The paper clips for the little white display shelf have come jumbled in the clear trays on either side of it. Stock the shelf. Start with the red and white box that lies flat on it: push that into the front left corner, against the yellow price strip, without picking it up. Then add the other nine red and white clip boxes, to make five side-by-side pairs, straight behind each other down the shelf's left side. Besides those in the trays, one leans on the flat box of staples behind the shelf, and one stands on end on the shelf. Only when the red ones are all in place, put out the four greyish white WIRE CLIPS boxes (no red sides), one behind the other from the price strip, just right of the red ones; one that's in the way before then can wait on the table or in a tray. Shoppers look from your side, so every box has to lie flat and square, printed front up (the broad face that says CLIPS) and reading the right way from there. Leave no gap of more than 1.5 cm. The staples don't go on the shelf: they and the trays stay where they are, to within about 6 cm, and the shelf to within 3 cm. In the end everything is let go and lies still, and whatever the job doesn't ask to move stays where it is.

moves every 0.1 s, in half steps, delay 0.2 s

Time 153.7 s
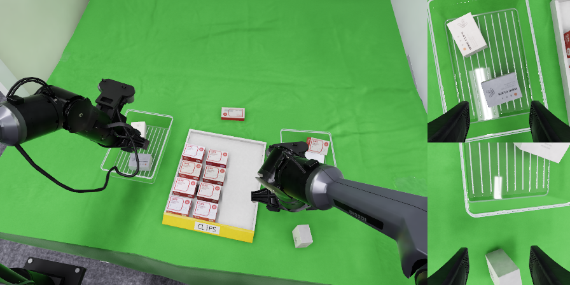C559 R547655301534593511594467489049 L450645337517592535592498461048

R532484583525508521500
R535484580525506519500
R526484564521504514500
R523488552517502511500
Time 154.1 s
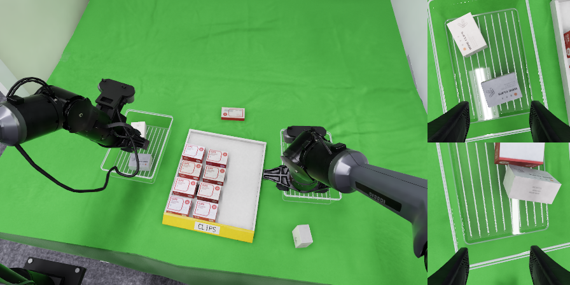C559 R554656313524595520596480479049 L450645337517592535592498461048

R526490544514504509500
R527492541514502507500
R524492536511502506500
R519492533511502506500
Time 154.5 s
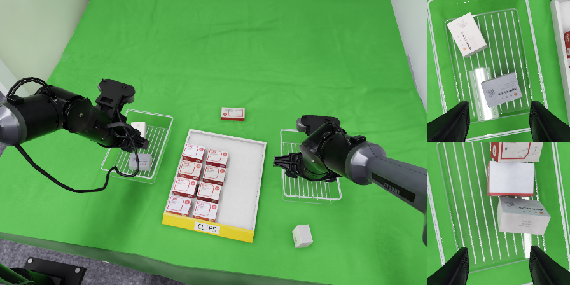C559 R558656319520594526596486476049 L450645337517592535592498461048

R516492529509502504500
R514492528509502504500
R514492526509500502500
R514490526509500504500
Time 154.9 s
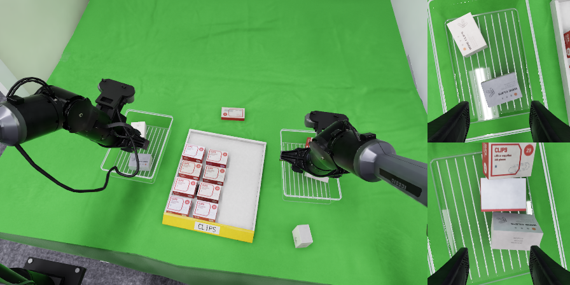C559 R561656322519594529596489474049 L450645337517592535592498461048

R514490526509500502500
R511490522507500503500
R506490517
R503490516
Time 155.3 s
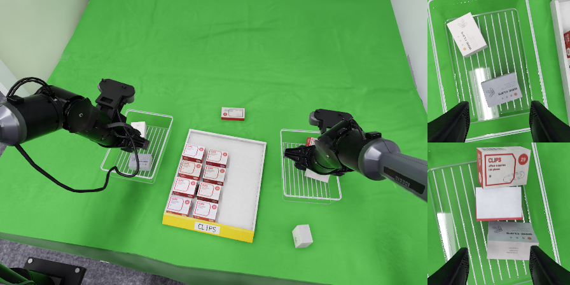C559 R563656323518594530596490473049 L450645337517592535592498461048

R501488516
R499488516
R499490515
R501492512
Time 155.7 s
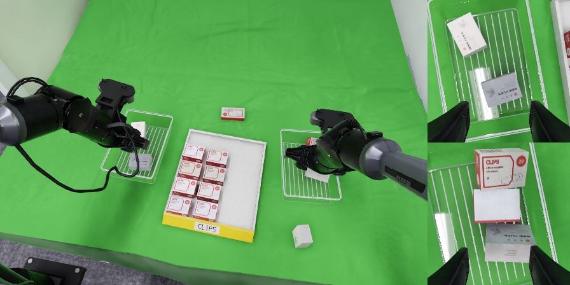C559 R563656324518593531596490473049 L450645337517592535592498461048

R499494506
R499496504
hold
hold
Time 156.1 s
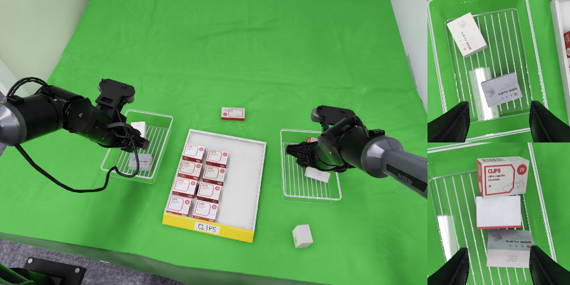C559 R563655325517593532596492473049 L450645337517592535592498461048

hold
hold
R506524509500500500515
R510542516500498500515
R511550522500500502508
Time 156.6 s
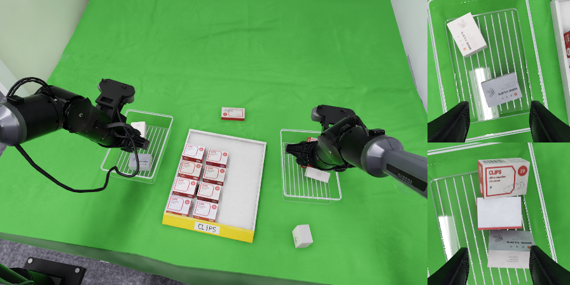C559 R563656326517593532596492473056 L450645337517592535592498461048

R510544520
R510536518
R509530514
R506518511
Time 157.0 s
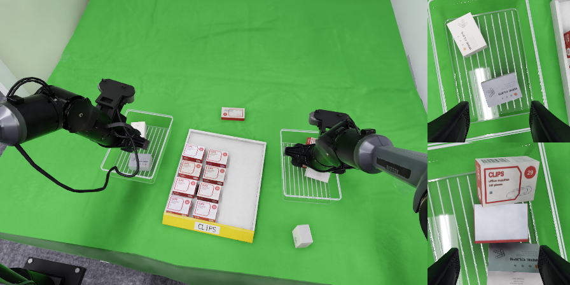C559 R564663328516594532596493473064 L450645337517592535592498461048

R506514509
R506514507
R506516507
R506518507
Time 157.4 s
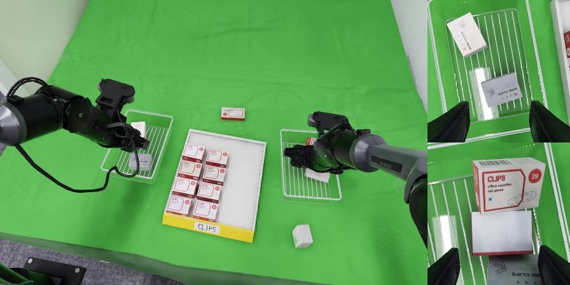C559 R565667330516593532596493473064 L450645337517592535592498461048

R506518507
R506514507
R505508505
R505502503
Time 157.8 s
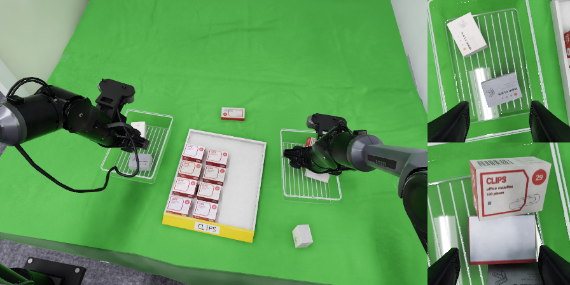C559 R565670331516593532596493473064 L450645337517592535592498461048

R503500503
hold
hold
hold
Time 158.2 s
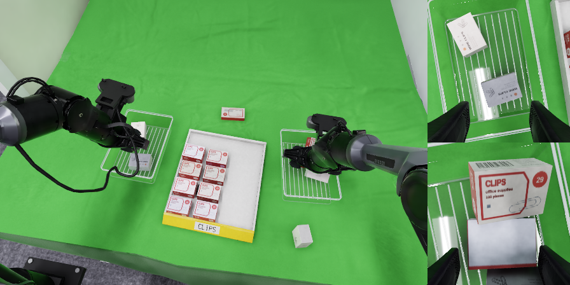C559 R565670331516593532596493473064 L450645337517592535592498461048

hold
R502500500500500500479 L500500500500500500523
R500500500500498500479 L500500500500500500523
R500500500500498500489 L500502500500500500512
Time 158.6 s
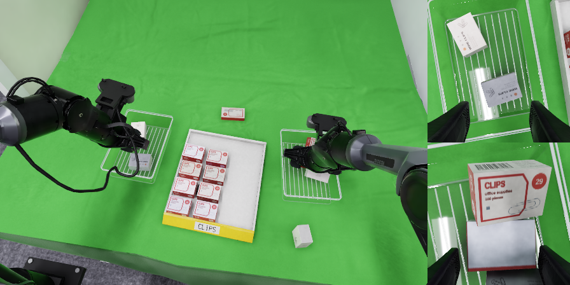C559 R566670331516593532596493473054 L450645337517592535592498461059

R500500500500498500492
R500500498500500500492
R500500500500500500492
hold
R503474493 L507504494492492491500
R508448488 L514508491485484485500
R509426484 L522508487479478480500
